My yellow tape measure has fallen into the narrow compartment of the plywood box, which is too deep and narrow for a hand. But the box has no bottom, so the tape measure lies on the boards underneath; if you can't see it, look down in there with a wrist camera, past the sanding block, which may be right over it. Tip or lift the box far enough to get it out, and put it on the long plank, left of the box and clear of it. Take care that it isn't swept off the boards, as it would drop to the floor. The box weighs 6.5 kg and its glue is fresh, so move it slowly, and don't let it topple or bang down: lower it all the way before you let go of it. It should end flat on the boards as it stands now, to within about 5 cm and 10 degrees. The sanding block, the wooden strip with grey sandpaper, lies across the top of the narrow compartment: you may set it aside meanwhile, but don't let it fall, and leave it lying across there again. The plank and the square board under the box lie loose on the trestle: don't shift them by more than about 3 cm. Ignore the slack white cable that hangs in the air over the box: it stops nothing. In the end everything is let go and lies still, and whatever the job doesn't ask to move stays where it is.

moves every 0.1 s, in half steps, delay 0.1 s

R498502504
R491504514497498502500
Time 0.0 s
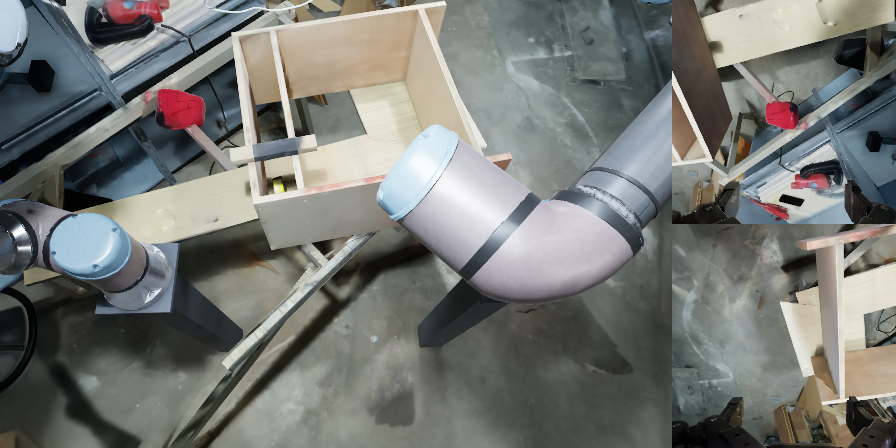C567 R614638421498589546400498499088 L372639415497588547400499495087

R478510534495496506500
R462518556490494510500
R439526580485494513500
R413540604481492514500
R380556623476490515500
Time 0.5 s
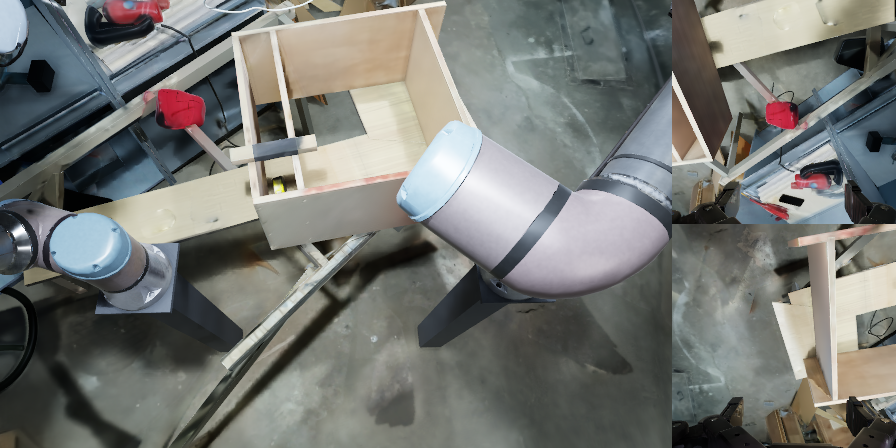C567 R609640428492590542400493496088 L372639415497588547400499495087

R342576639471488514500
R300596647467488512500
R335580614474490509500
R300598610474490505500
R263618600473490500500
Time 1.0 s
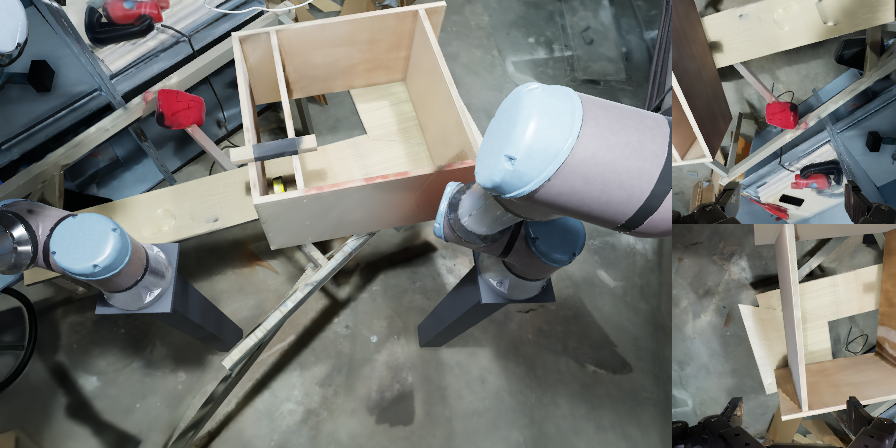C567 R585652448484595527401485492088 L372639415497588547400499495087

R304598575477492499500
R257622565475490496500
R316592541482492496500
R268620529481490494500
R321592517486494495500
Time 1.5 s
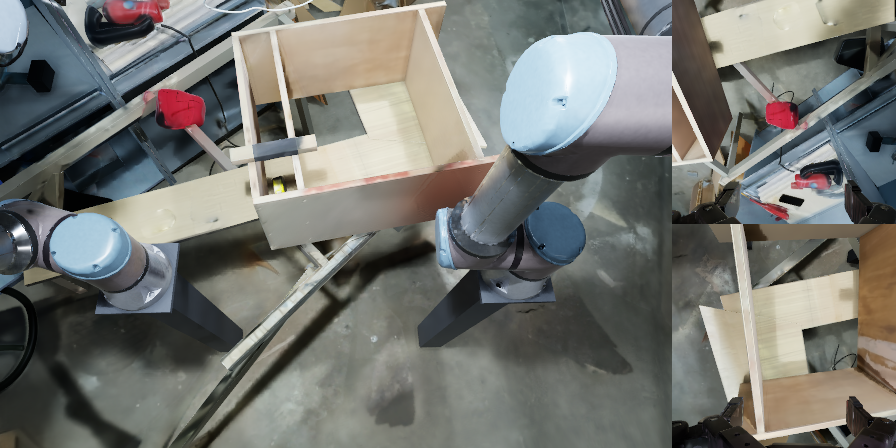C567 R553668458484598515402485489088 L372639415497588547400499495087

R270624501484492492500
R322596497488494491500
R273628476486492488500
R325598475490494490500
R283628451489492488500
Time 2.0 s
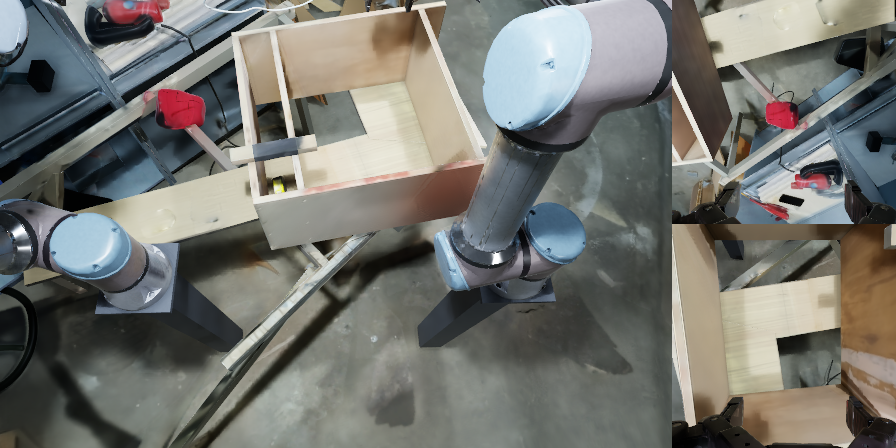C567 R522685458488599506402489487088 L372639415497588547400499495087

R255648424489492486500
R299624432492494489500
R286636412492492486500
R294638396495492486500
R341608416497494490500
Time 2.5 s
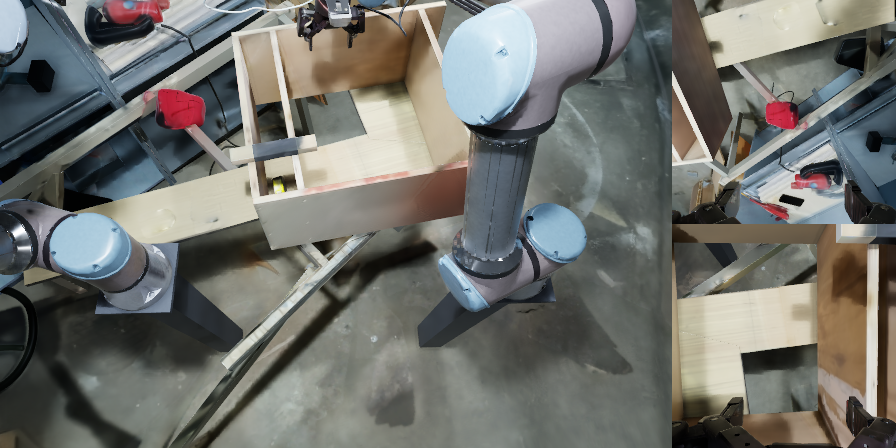C567 R494703449494600501402494484088 L372639415497588547400499495087

R351608409497494490500
R374594417498496491500
R399576430500496493500
R430554449501498494500
R457532469
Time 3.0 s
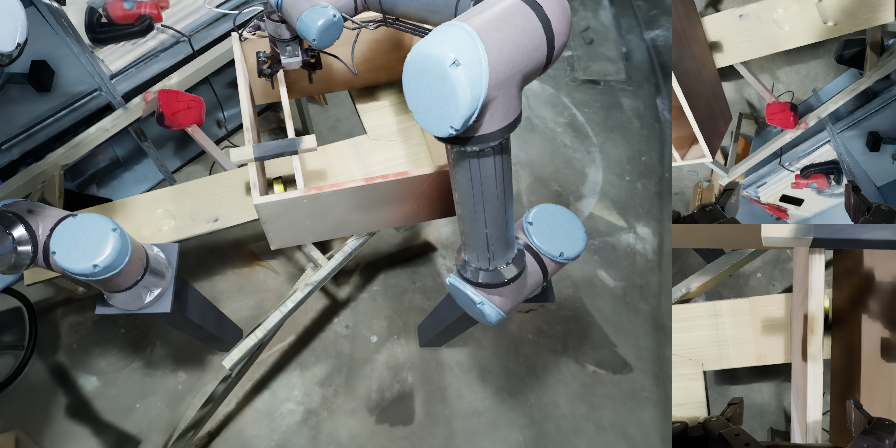C567 R472718436499600500402499481088 L372639415497588547400499495087

R478516484
R488508494
R493504498
R496502501
hold
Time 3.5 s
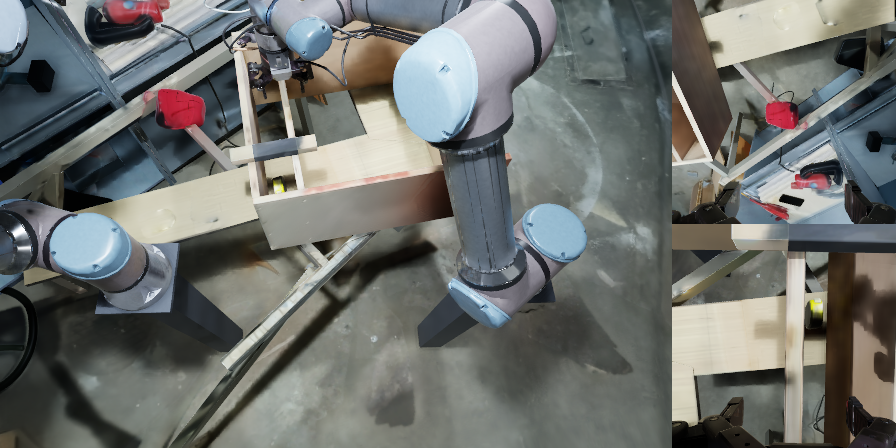C567 R468721433500600500402500480088 L372639415497588547400499495087

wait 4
L504504505
L513516518498496494500
L530536540496494488500
L550562565491488482500
L570592588488482474500
L587624608485478466500
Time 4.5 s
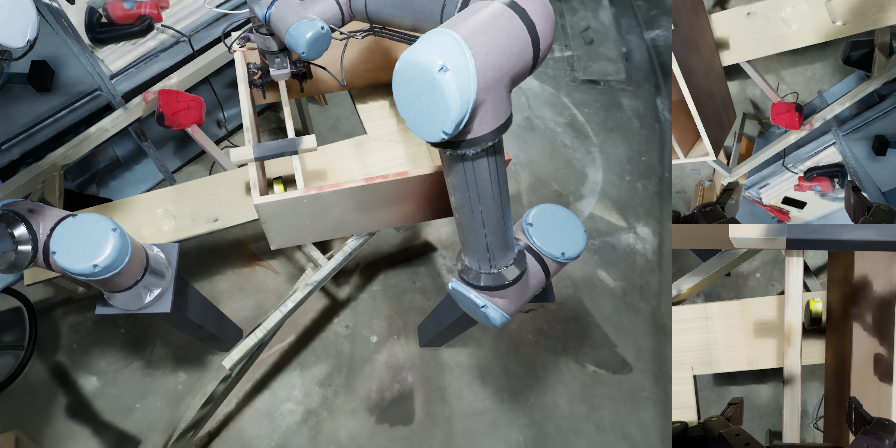C567 R468721433500600500402500480088 L376644420501589545400505492087

L603656623479472458500
L615688629476468453500
L591654600480474463500
L596676593475470459500
L600702585471466457500
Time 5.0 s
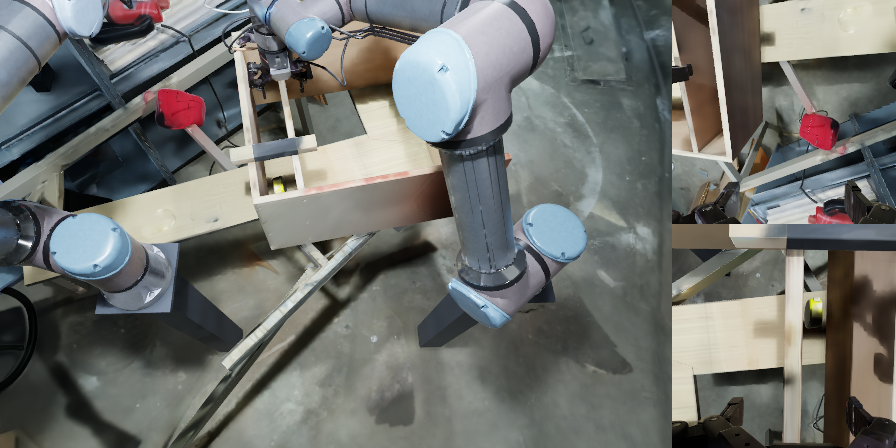C567 R468721433500600500402500480088 L391667438514592536406523477087

L611738580463458450500
L588696559470466460500
L590718545465462456500
L591734525460460455500
L571688515467468462500
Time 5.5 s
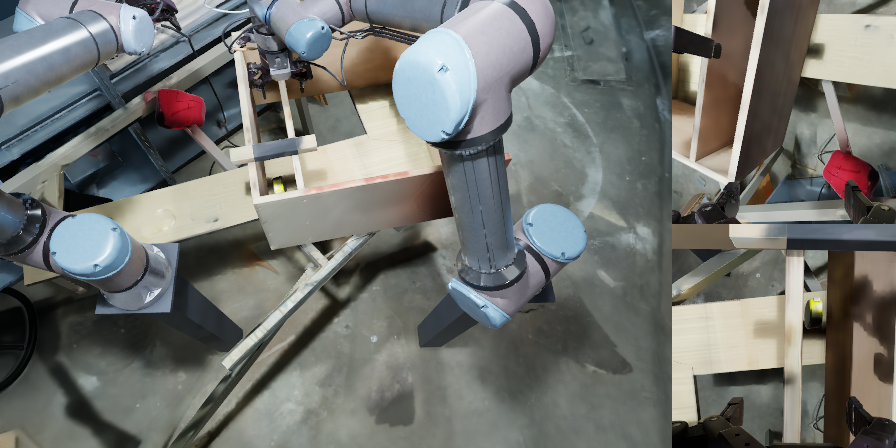C567 R468721433500600500402500480088 L406698448530592525419538455087

L574712495460462460500
L574724473455458456500
L576746449447454455500
L560696450456462463500
L555694430453462463500
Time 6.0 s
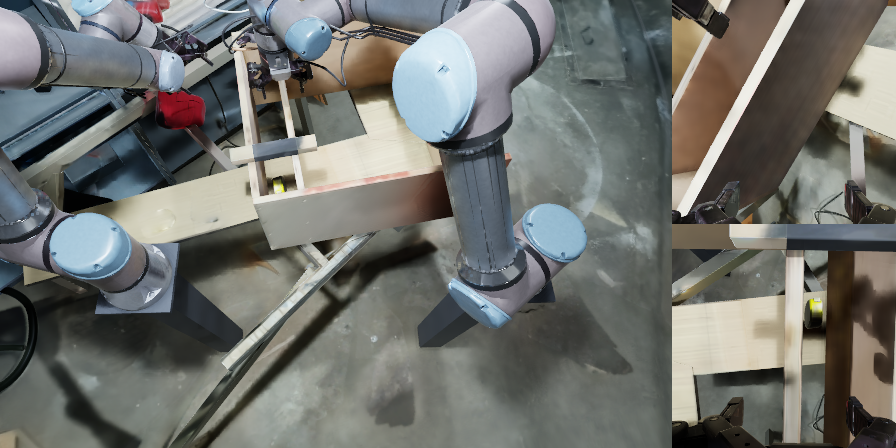C567 R468721433500600500402500480088 L416728447544589514438541433087

L551688408450460462500
L549688384443458460500
L546682367439456461500
L541664353437458462500
L534640351439460465500
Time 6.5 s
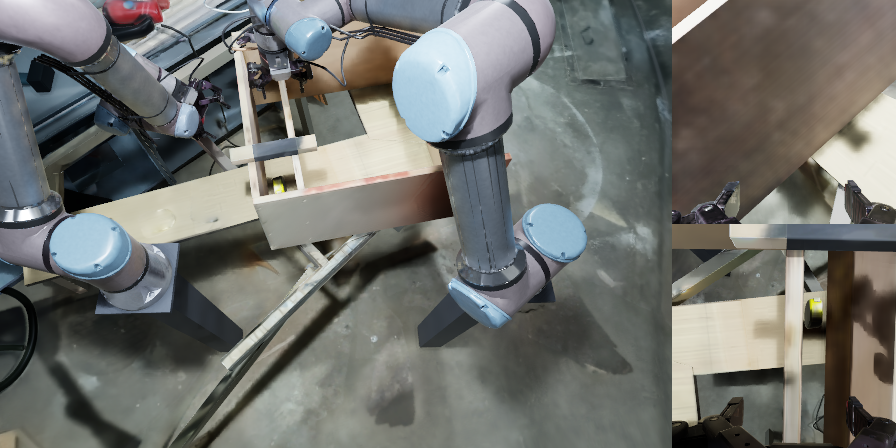C567 R468721433500600500402500480088 L425760431562579500465528411087

L526614354445464469500
L521590363450470472500
L517566381456474478500
L512548402464480482500
L507532428473486487500
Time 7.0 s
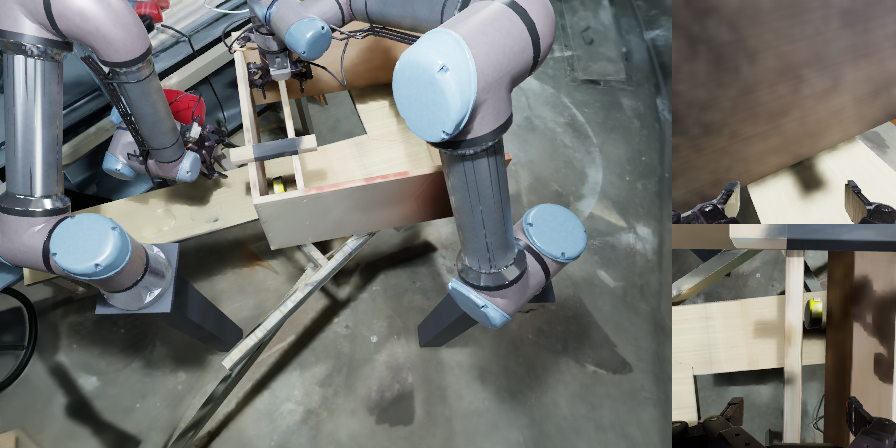C567 R468721433500600500402500480088 L429775411573568492483507402087

L503518453484490492500
L503510473489494496500
L501506484496498498500
L500502493
L499502496
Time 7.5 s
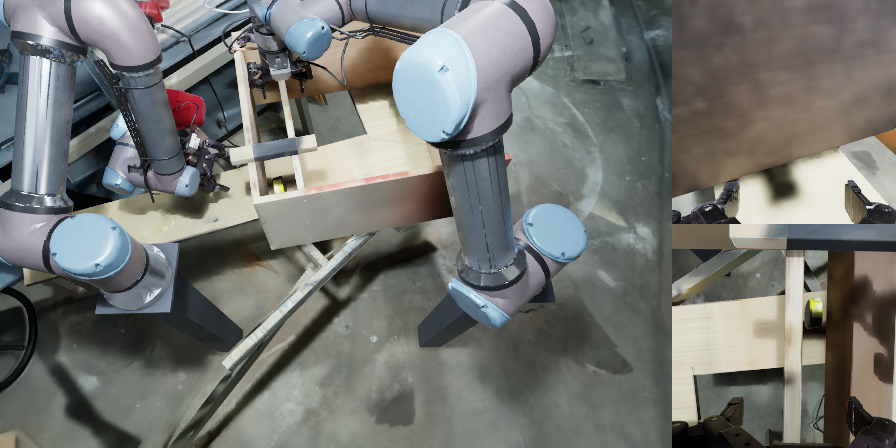C567 R468721433500600500402500480088 L429777405576564490487500401087

hold
hold
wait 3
R500510500500500500490
R500518500500500500490
R500528500500500500481
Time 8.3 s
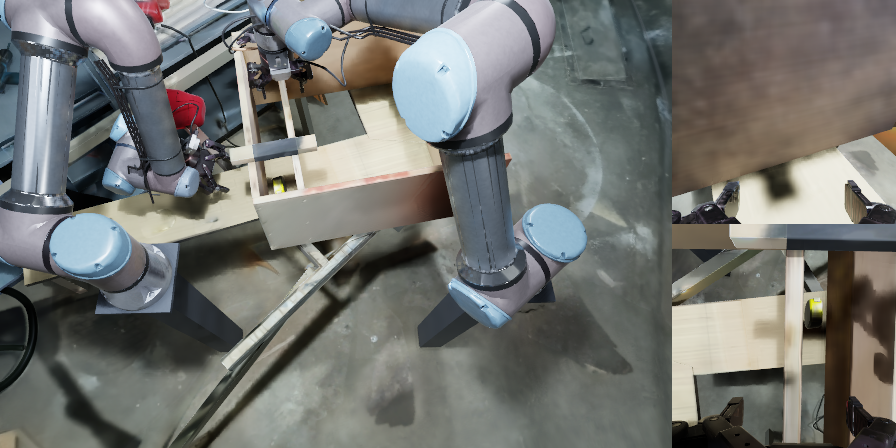C567 R468721433500600501402500480088 L429777405576564490487500401087

R502536499499500498481
R502540499497500500480
R502542499499500498481
R500542500500500500479
R500544500500500500480
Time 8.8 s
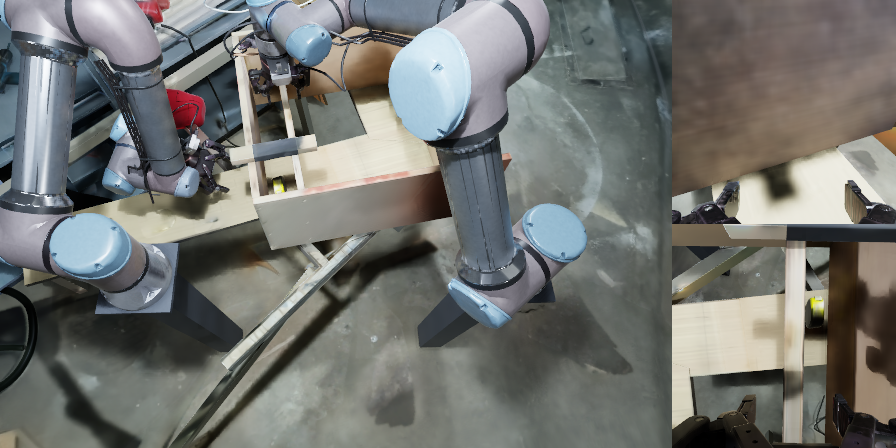C567 R468726433500600500402500480061 L429777405576564490487500401087

R500538500500500500480
R502532499500500500481
R502524499500500500460
R502516499500500500460
R502510499500500500460
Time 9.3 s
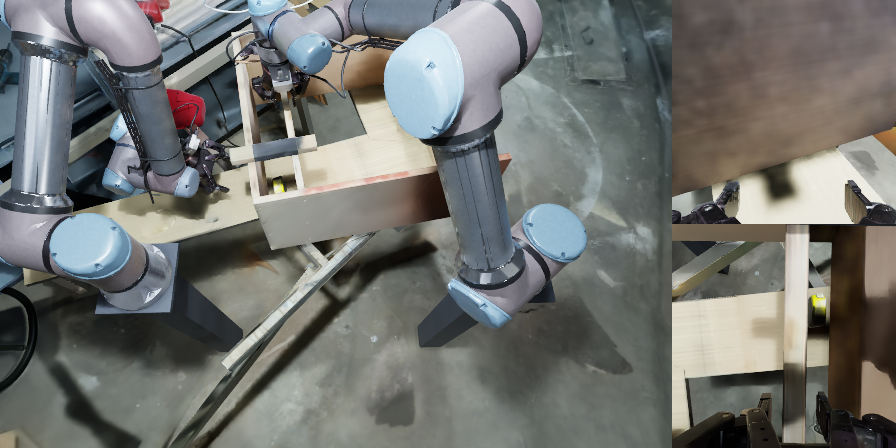C567 R468731433500600500402500480040 L429777405576564490487500401087

R500508500499500498461
R500506500499500498473
R500500500500500500482
R500500500500500500482
R500500500500500500482
hold
R500498500
R498496501
R498494501
R498492504
R498490504
R496490505501500502490
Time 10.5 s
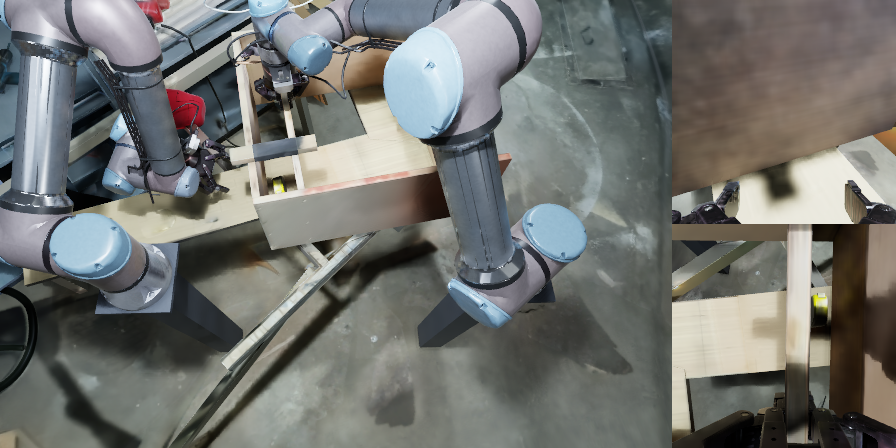C567 R468731433500600500402500481019 L429777405576564490487500401087

R496488505
R498486507501500504490
R499482506
R502480506
R505476506502500506490
R506474508502500506490
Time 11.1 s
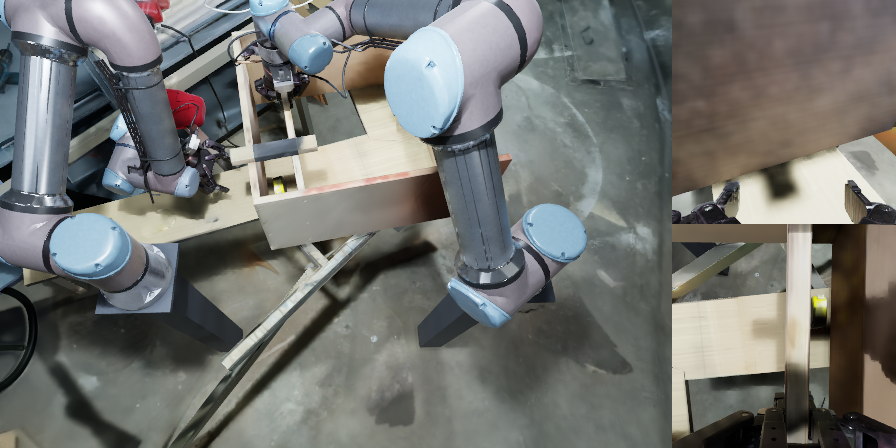C567 R469731433500600499402499480019 L429777405576564490487500401087

R506470508502500506490
R500500500500500500490
hold
R494510502
R488518501
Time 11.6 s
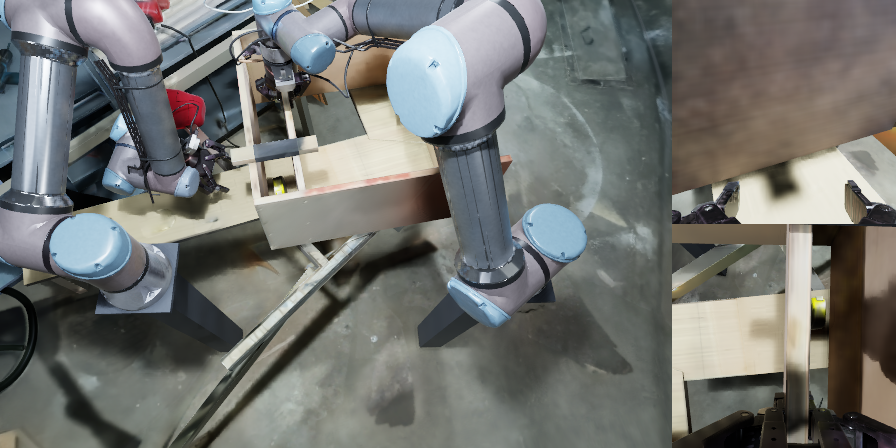C567 R469730432499600499402498480019 L429777405576564490487500401087

R484524502
R480532500
R485528496
R485528496
R485528496
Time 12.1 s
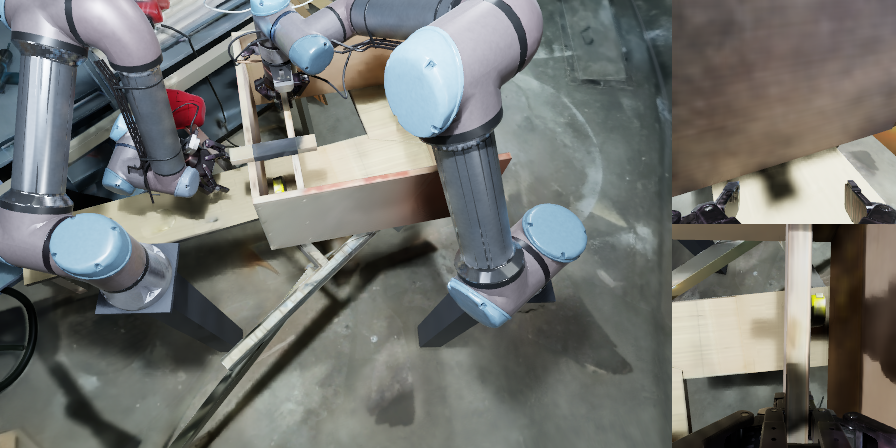C567 R468731433499600500402499481019 L429777405576564490487500401087

R484526495
R484526495
R485524496
R500500500500500500490
hold
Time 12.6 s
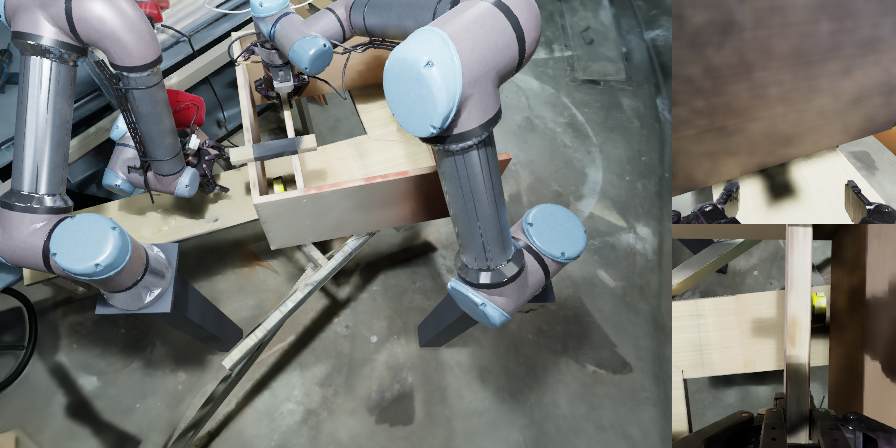C567 R468732433499600500402499481019 L429777405576564490487500401087

R502508496
R502508496
R502508496
R502508496
R502508496
R502508496
R502508496
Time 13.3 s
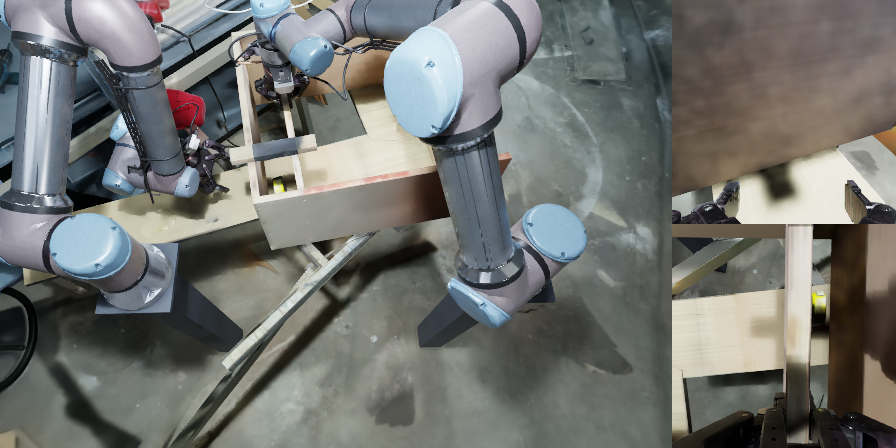C567 R468732433499600501402499481019 L429777405576564490487500401087

R502508496
R502508496
R502506496
R502504496
R502502496
R502500496500500497490
R502498496
R504496495502500499490
R504494495
R504494495
R505492496
R505492496501498502490
R505490496
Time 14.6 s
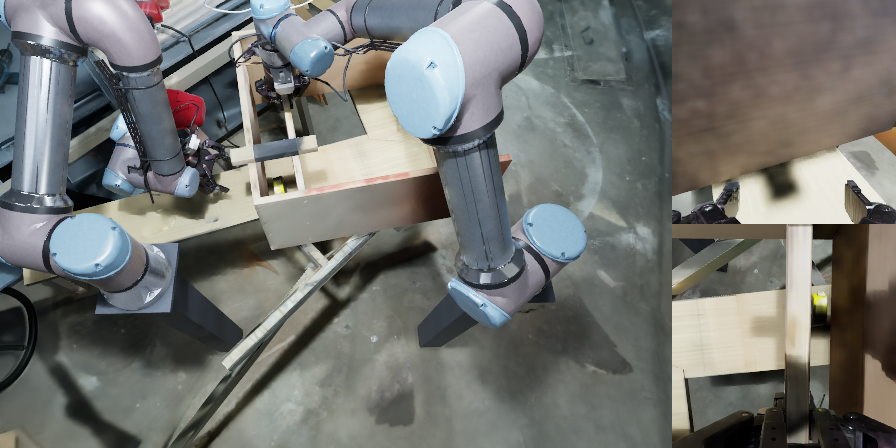C567 R469731433499600501402500481019 L429777405576564490487500401087

R505490496
R506488498
R506486498501500502490
R500500500
hold
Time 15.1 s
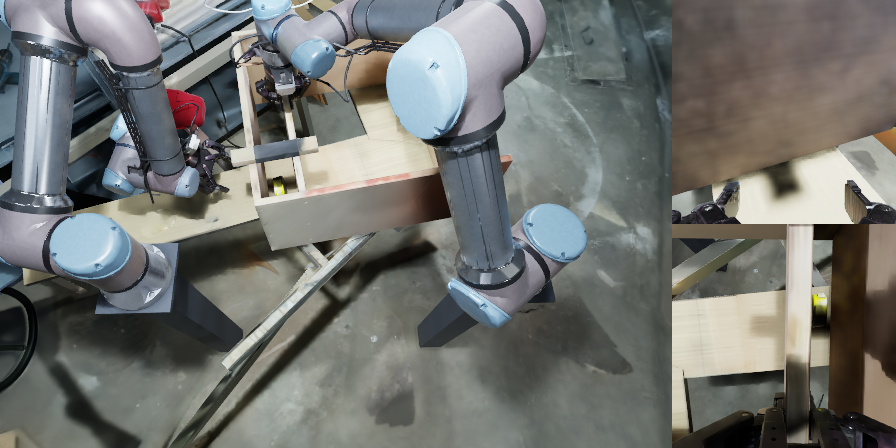C567 R469731432499600502402499480019 L429777405576564490487500401087

R494508502
R490516503
R490516503
R491514502
R493512498
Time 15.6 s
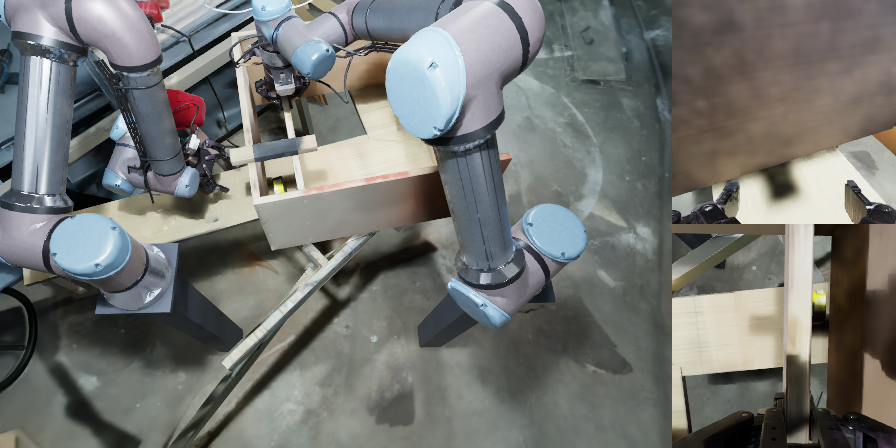C567 R468732433498600503402498480019 L429777405576564490487500401087

R495512496
R495510496
R495510496
R495510496
R495510496
R495510496
R495510496
R495510496
R495508496
R495508496
R495506496
R495504496
R495504496
R495502496
R496502495
R496500495
R496500495
R496498495
R496498495
R496496495501500502490
R496496495
R496496495
R495498496
R495498496
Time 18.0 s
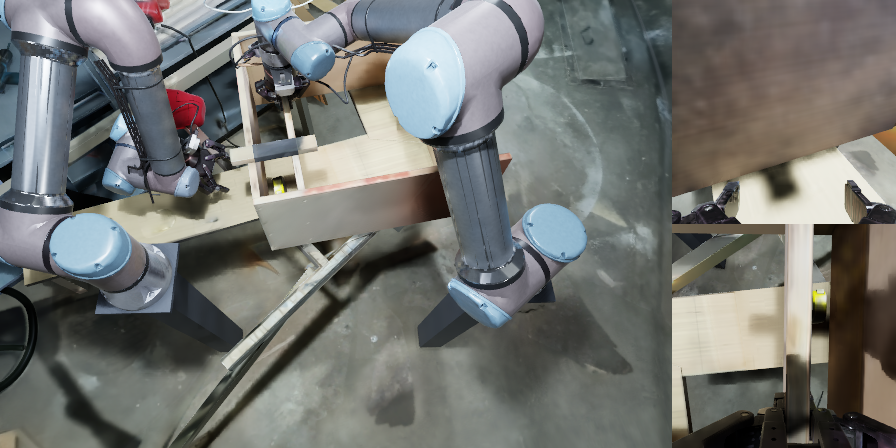C567 R468732433498600503402499481019 L429777405576564490487500401087

R495498496
R495498496
R495498496
R495498496
R495498496
R495498496
R495498496
R495498496
R495498496
R495498496500498500519
R495498496500498500519
R495498496500498500519
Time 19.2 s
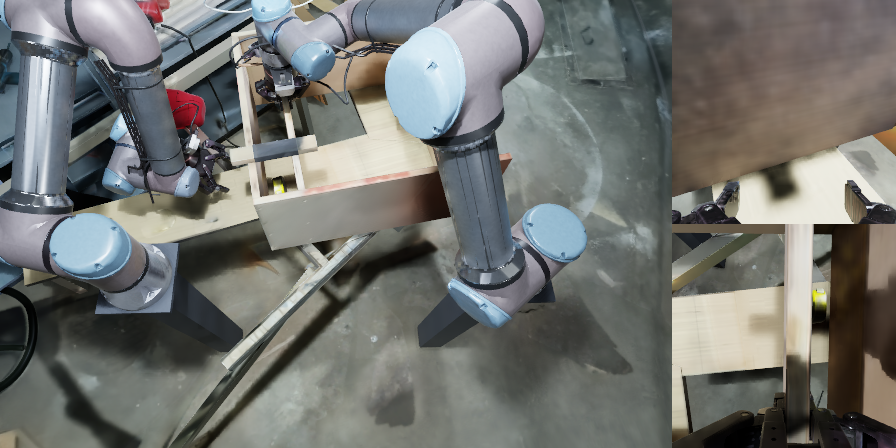C567 R468732433498600503402499481019 L429777405576564490487500401087

R495498496500498500519
R496498498500500500512
hold
hold
hold
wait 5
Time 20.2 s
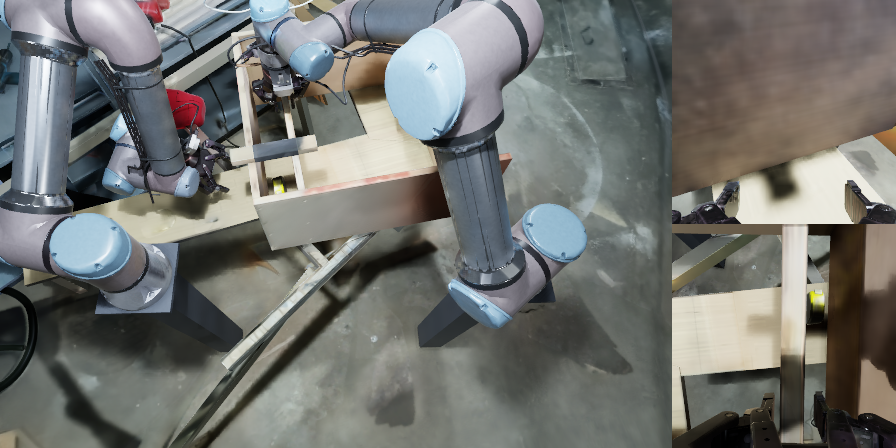C567 R467732433498600503402499481037 L429777405576564490487500401087

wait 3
R503500500
R504500502497500500500
R504500502496500498493
R507500502495500496493
R505500504495500496489
R505500504495498496489
R502500503496498498495
hold
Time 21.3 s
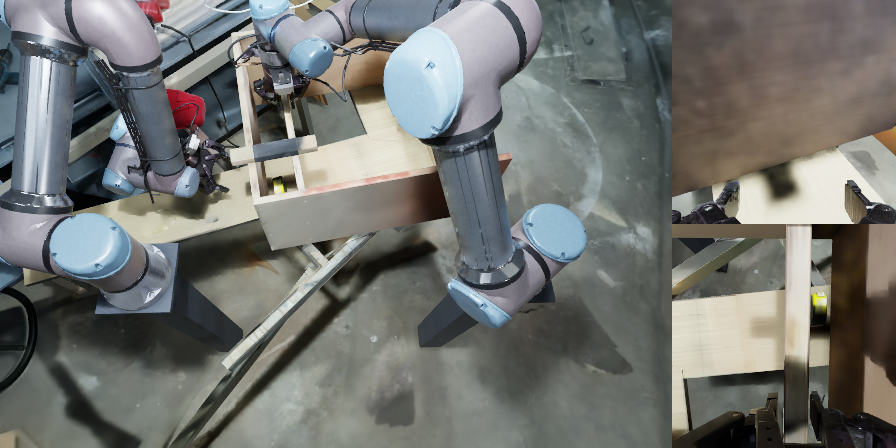C567 R468732433500600501402500480029 L429777405576564490487500401087

hold
hold
hold
hold
hold
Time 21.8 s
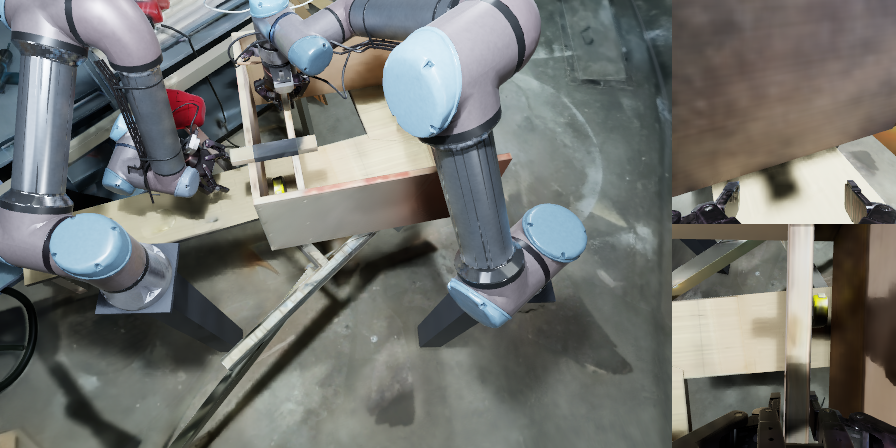C567 R468732433500600500402500480026 L429777405576564490487500401087

hold
hold
R500500500500502500495
R500500500500502500495
R500500500500502500495
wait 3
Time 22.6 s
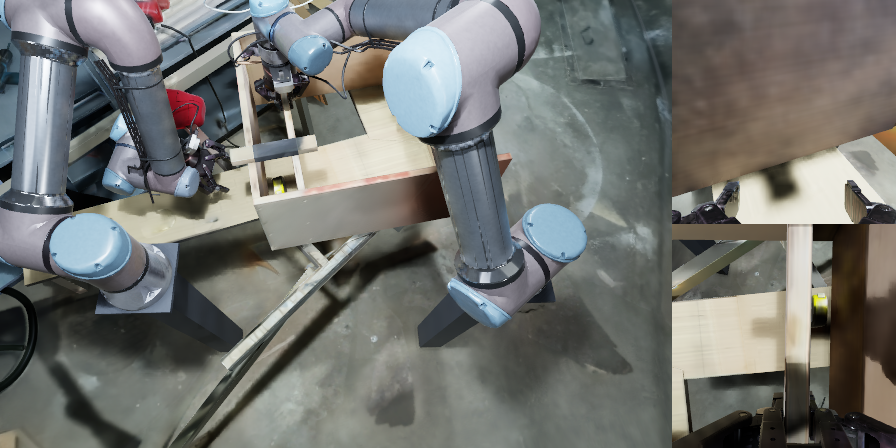C567 R468732433500600500402500480021 L429777405576564490487500401087

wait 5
R500500500500498500495
R500500500500498500495
R500500500500498500495
hold
hold
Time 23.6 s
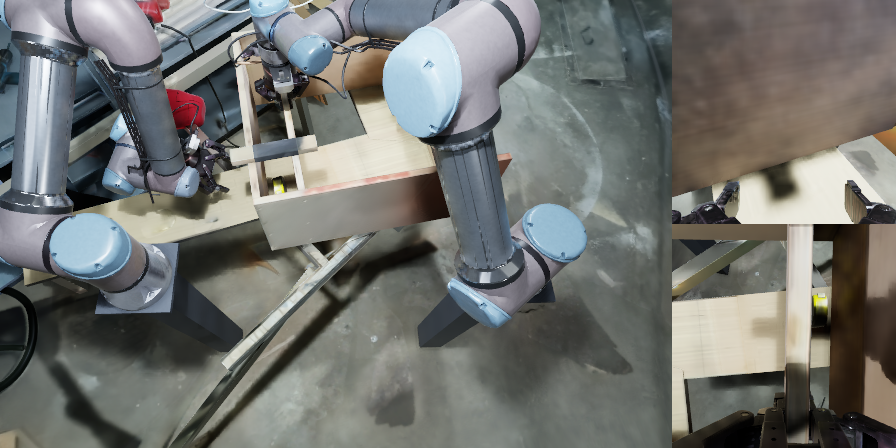C567 R468732433500600500402500480019 L429777405576564490487500401087

hold
hold
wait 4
R500500500500502500482
R500500500500502500482
R500500500500502500482
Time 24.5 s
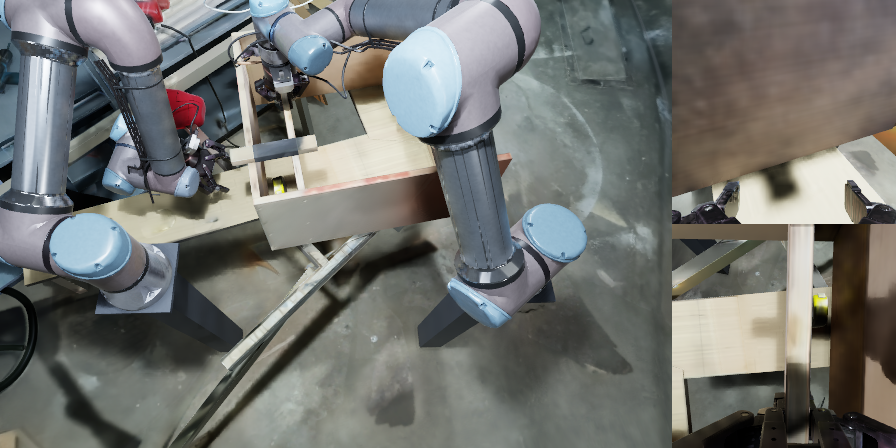C567 R468732433500600500402500480019 L429777405576564490487500401087

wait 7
R500498500
R498496501
R498496501
R498494501
R498492501503498500490
R498492501
R500492500
R500490500
R500490500
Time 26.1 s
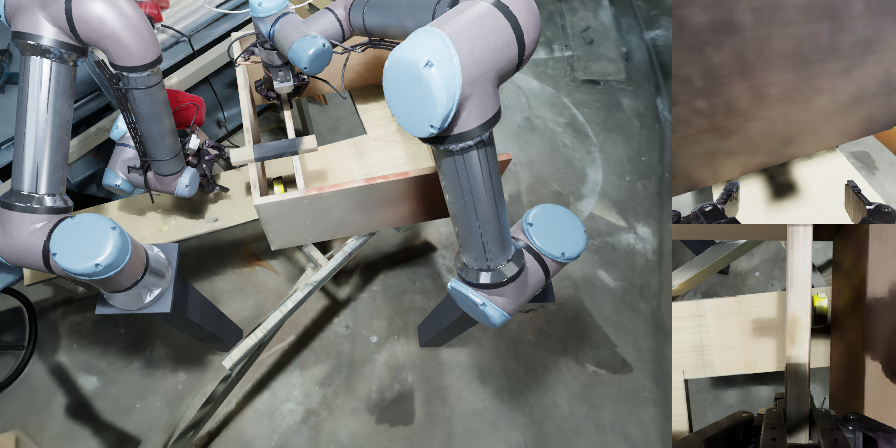C567 R468732433500600500402500480019 L429777405576564490487500401087

R502490499504500502490
R502490499
R502490499
R502490499
R501490502
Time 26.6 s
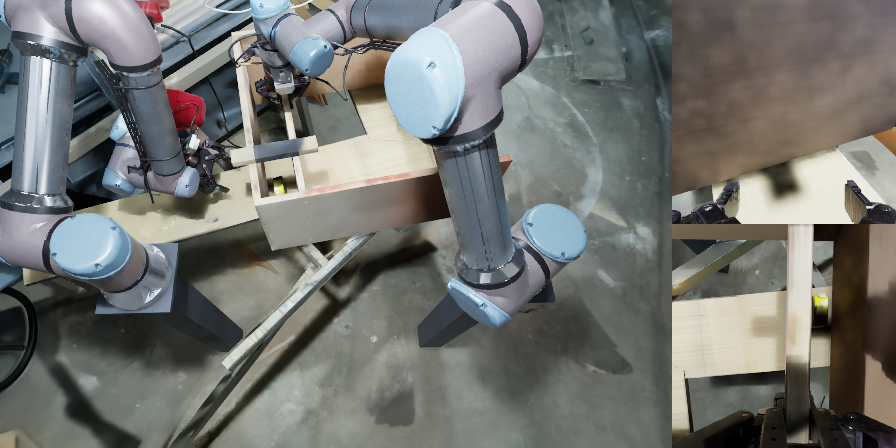C567 R469731433500600501402500480019 L429777405576564490487500401087

R501490502
R501490502
R501488502
R500488503502500503490
R500488503
R500486503
R501486504
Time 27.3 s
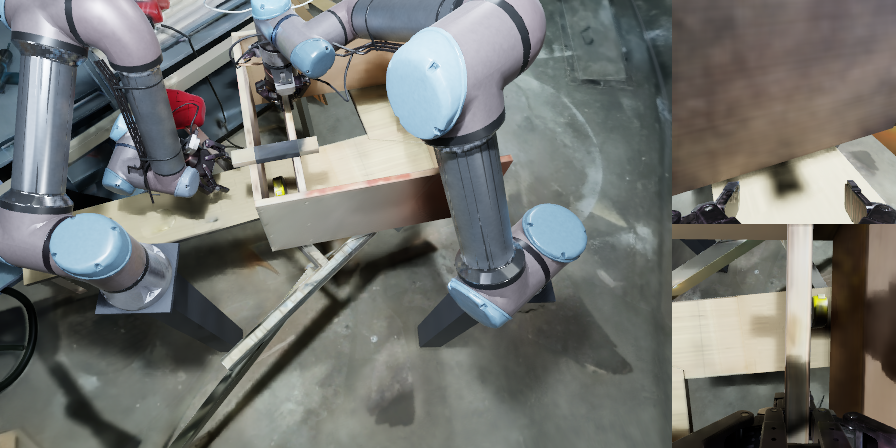C567 R469731432499600501402499480019 L429777405576564490487500401087

R502484506
R502484506
R502484506
R502484506
R502484506
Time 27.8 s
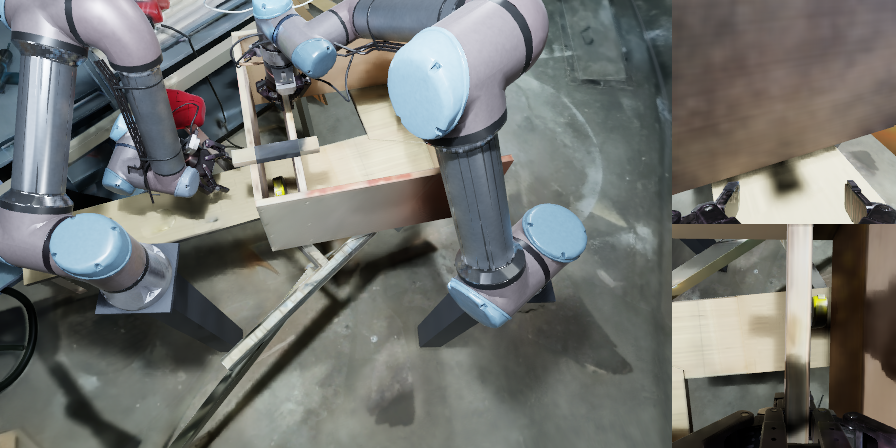C567 R469731432498600501402499480019 L429777405576564490487500401087

R502482506
R504482505
R505480506502500503490
R505480506
R505480506
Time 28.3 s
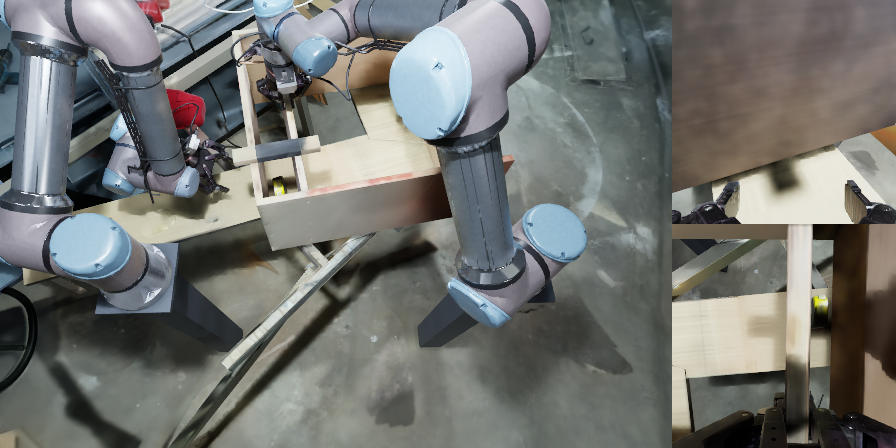C567 R470730432498600501402498480019 L429777405576564490487500401087

R505480506
R505480506502500503490
R505480506
R504480505504500505490
R504482505
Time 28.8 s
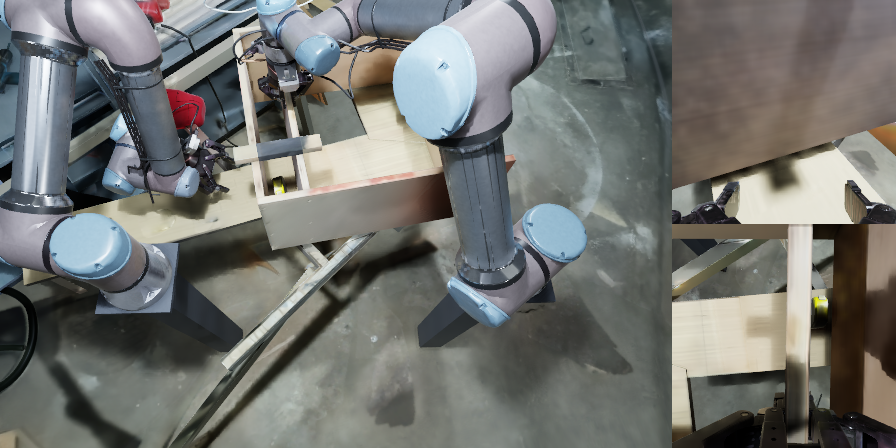C567 R471728432497600501402498480019 L429777405576564490487500401087

R504482505
R504484505
R502486506
R502488506
R500488507
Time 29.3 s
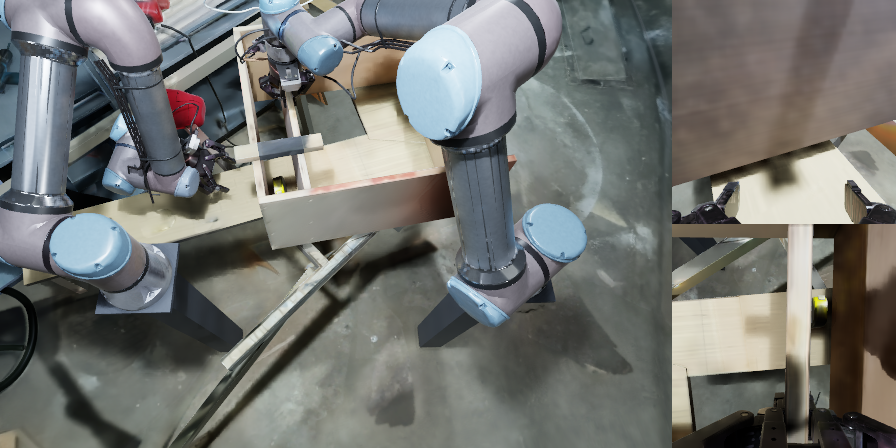C567 R471727432496600502402496479019 L429777405576564490487500401087

R499490506
R499490506
R499490506
R500490507
R500490507
R500490507
R500490507
R500490507
R500490507
R502488506
R502486506501502502490
R503484508
R505482506
R505482506501502504490
R505480506
R500500500500500500490
hold
R496508501
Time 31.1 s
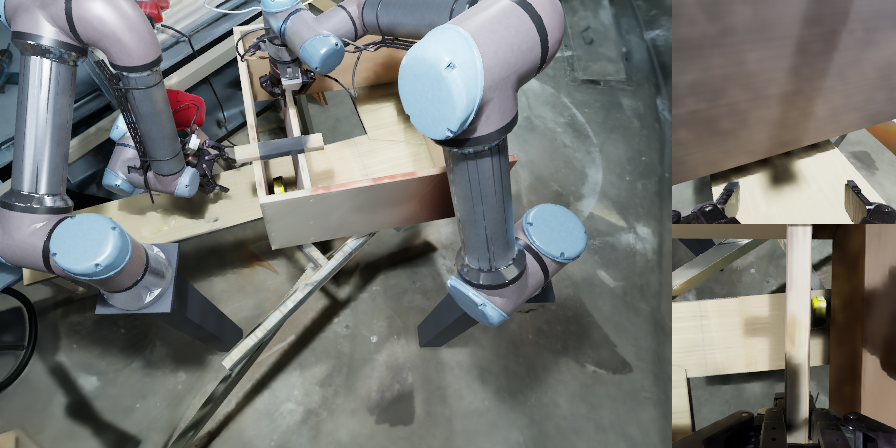C567 R471727432495600501402496480019 L429777405576564490487500401087

R491516502
R487526499
R483530500
R485524503
R485520503
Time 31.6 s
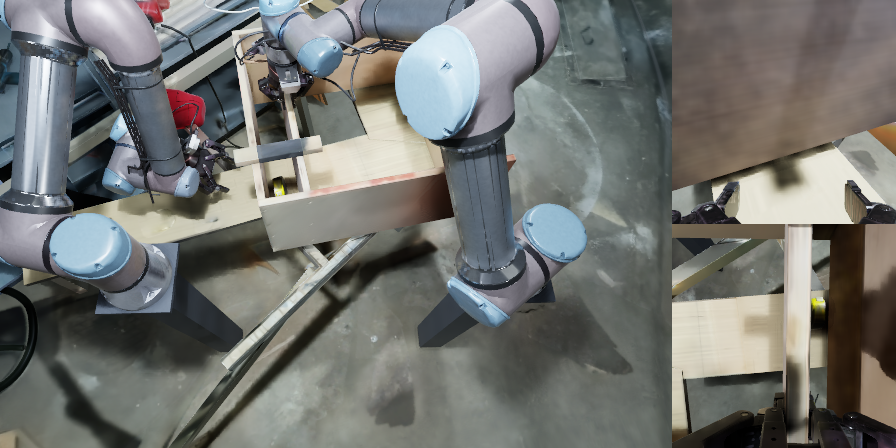C567 R470730431495600501402496479019 L429777405576564490487500401087

R489512506
R492504506
R488512504
R490510503
R491510502
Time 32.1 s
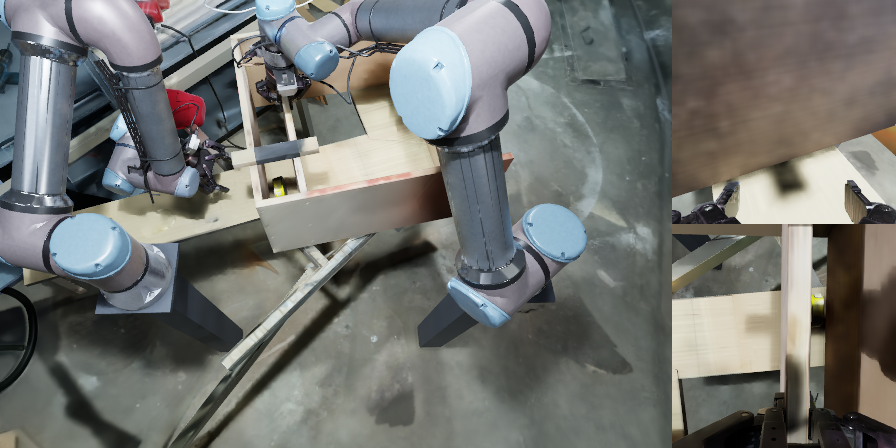C567 R468731432496600502402496480019 L429777405576564490487500401087

R492508499
R493508498
R493508498
R494506499499500498517
R497502500498500497517
R499502498498500497517
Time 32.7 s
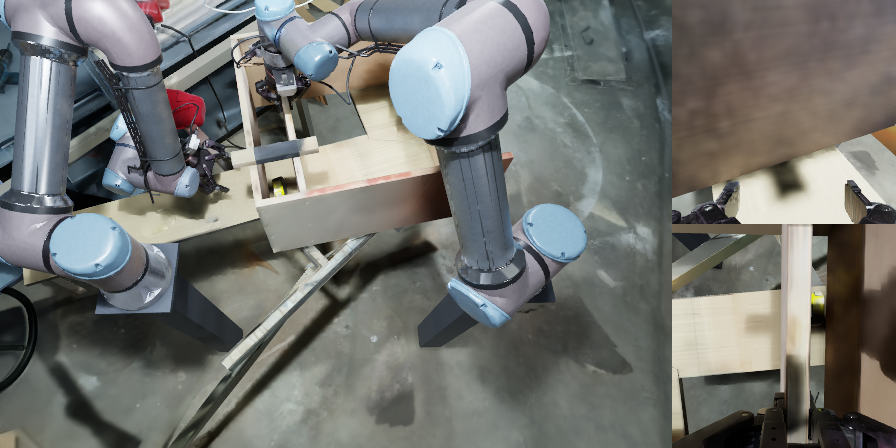C567 R468731432496600502402497480019 L429777405576564490487500401087

R499502496498500497517
R504500495498500497511
R505500494499500496500
R504500495
R502500493499498496500
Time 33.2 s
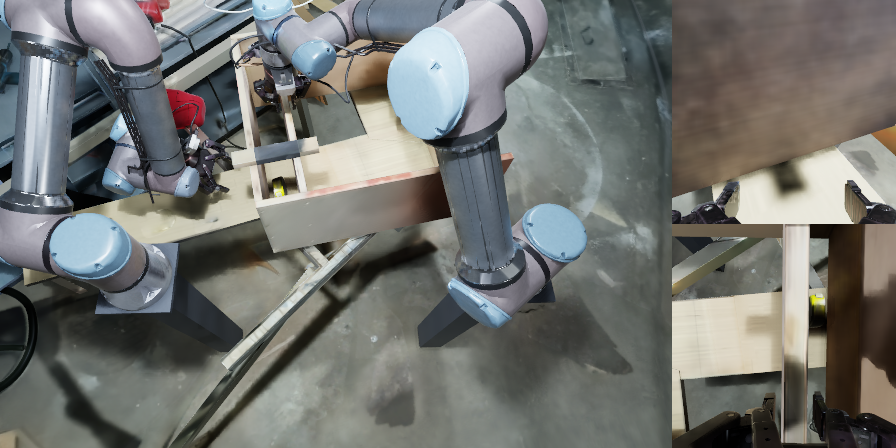C567 R468731431498600501402498480036 L429777405576564490487500401087

R502500493
R501500492498498497500
R501500492
R501500494
R501500494
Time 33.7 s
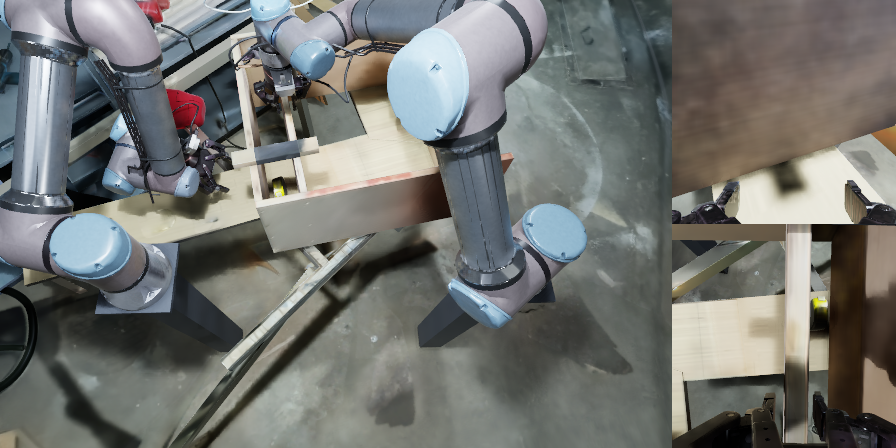C567 R469731430499600500402499479036 L429777405576564490487500401087

hold
hold
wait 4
R500502500499500498492
R500502500499500498492
R500504500499502498488
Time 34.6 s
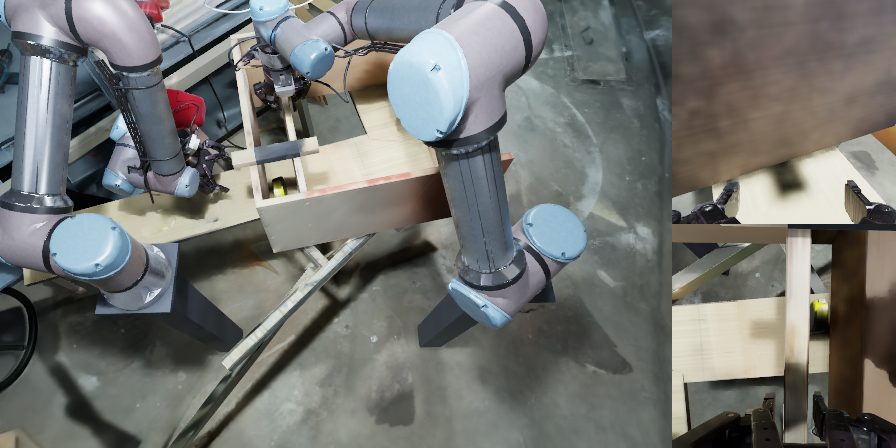C567 R469731430500600500402500479036 L429777405576564490487500401087

R501506502499502498488
R501508502499502498492
R501506502499500498494
R500506500500500500494
R500504500500500500495
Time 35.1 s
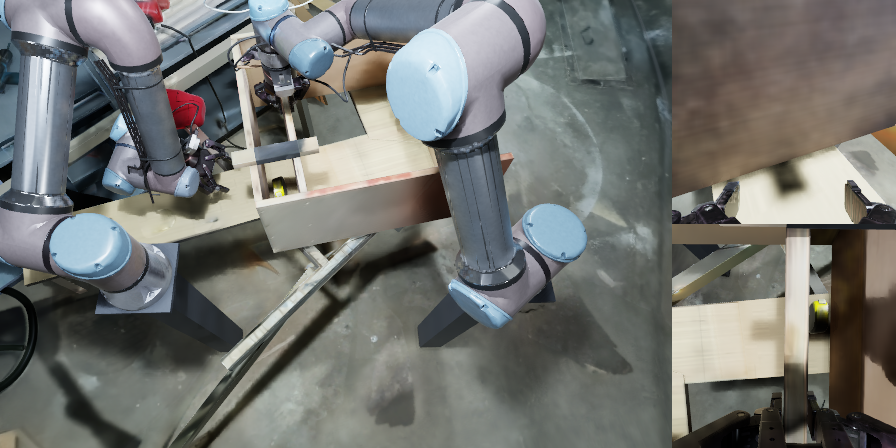C567 R469731430500600499402500479022 L429777405576564490487500401087

R500504500500500500494
R500504500500500500494
R499504498500500500482
R499504498500500500482
R499504498500500500482
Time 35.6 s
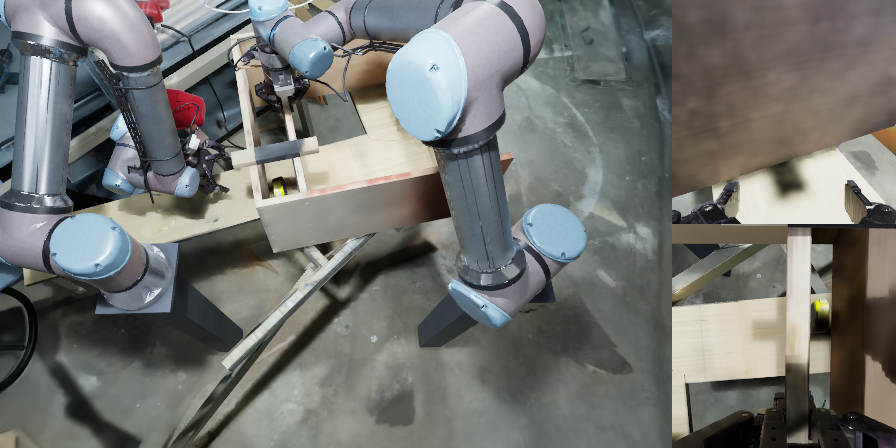C567 R469731430501600500402501479019 L429777405576564490487500401087

R500504500
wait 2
R501502502
hold
R501500502
hold
R501498502
R500498503
R501496502
R504494502501500502490
R504492502
R506490501
R507488500
R507486500502500503490
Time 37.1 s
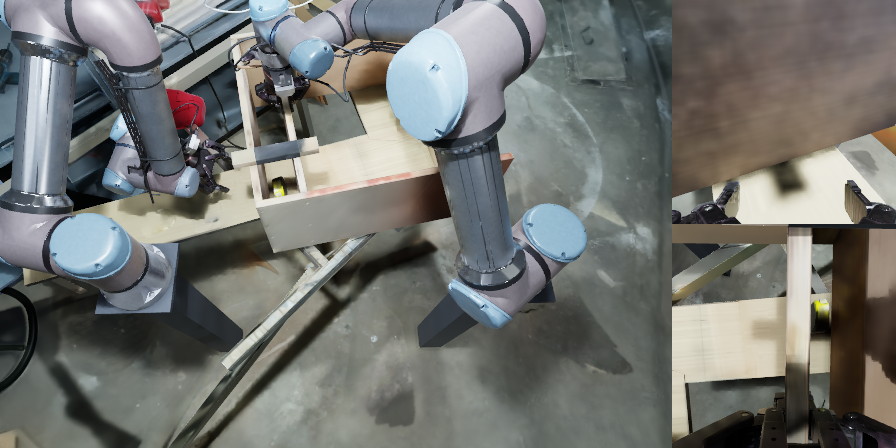C567 R469731430500600500402500479019 L429777405576564490487500401087

R508486501
R508484504
R511482504502502503490
R512478506
R512476509504502505490
